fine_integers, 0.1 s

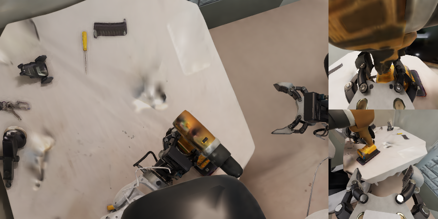R 299 -329 133, 37 91 -20, 92 -38 -1, 119. L 301 -125 125, 54 -84 4, -82 -53 -23, 57. Camera 188 -1 1291, 16 -5 -99, -30 -95 0
29898,-32856,13341,-16663,-11083,-13571,11874,30070,-12472,12454,15212,-10789,17984,5651

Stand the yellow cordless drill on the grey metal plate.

29891,-32875,13326,-16668,-11079,-13558,11996,29937,-12444,12139,15297,-10849,17917,5164
